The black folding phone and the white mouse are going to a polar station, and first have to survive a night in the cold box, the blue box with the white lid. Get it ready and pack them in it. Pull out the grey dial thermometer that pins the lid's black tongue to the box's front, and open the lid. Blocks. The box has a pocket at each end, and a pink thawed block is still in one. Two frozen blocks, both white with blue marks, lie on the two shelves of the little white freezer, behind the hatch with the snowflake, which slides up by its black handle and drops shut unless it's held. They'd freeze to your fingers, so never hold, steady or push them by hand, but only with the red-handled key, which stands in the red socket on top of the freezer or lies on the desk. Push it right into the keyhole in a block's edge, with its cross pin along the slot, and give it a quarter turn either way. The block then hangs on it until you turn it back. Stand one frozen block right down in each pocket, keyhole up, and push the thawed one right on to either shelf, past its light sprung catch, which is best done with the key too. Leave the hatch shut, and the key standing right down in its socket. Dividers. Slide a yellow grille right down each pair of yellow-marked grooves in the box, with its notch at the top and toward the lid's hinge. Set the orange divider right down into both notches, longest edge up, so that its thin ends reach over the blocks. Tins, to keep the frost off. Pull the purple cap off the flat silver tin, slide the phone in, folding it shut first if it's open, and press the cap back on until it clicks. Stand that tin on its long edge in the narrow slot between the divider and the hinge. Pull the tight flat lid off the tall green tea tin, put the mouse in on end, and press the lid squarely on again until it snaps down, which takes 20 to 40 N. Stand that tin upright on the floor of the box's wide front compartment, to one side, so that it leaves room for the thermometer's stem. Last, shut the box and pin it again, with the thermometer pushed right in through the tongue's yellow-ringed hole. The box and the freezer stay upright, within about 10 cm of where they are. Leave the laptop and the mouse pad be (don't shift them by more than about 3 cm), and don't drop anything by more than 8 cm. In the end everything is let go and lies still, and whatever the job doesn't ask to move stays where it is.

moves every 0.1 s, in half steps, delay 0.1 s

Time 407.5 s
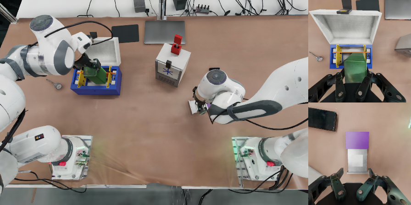C572 R556722315500600500520500402085e618569272 L413679351500599512600500501065e400570232

L496492499
L495496497
L496500495
L496504493
L498506492
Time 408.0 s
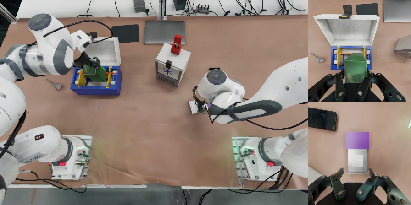C572 R556722315500600500520500402085e618569272 L413677352500599514600500501065e401570231

L498506492
L498504494
L499502496
hold
hold
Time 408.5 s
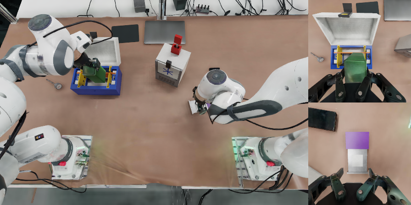C572 R556722315500600500520500402085e618569272 L413677351500599513600500501065e401570231

hold
L500512500
L501526502498500501490
L501534502
L502538506
L505532503
L508526498
L510518497
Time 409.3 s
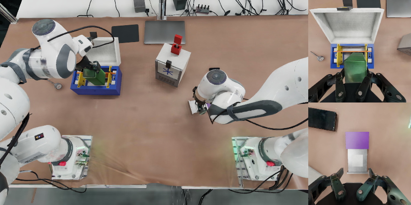C572 R556722315500600500520500402085e618569272 L412681349498599512600502501065e402571231

L510514497499500496490
L510514505491500497490
L510518512485500498490
L510526520477500499490
L511534528470500499490
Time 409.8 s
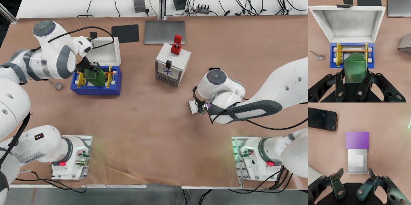C572 R556722315500600500520500402085e618569272 L411682349498599511600502501065e402570233

L513552534466500498490
L516566539465498496490
L521576533470498492490
L525576528478498490490
L528558523486498490490
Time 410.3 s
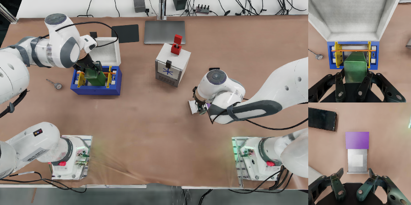C572 R556722315500600500520500402085e618569272 L409691352495600495600505500065e397566251

L526550517494498494490
L526544515
L521534514
L520532511506498498490
L518532509508498498490
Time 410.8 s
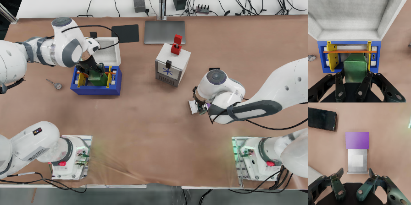C572 R556722315500600500520500402085e618569272 L411698353498600491600502500065e389565262

L514534506510498499490
L515532502510498499490
L515530502510500499490
L515528502508500498490
L516526504508498498490
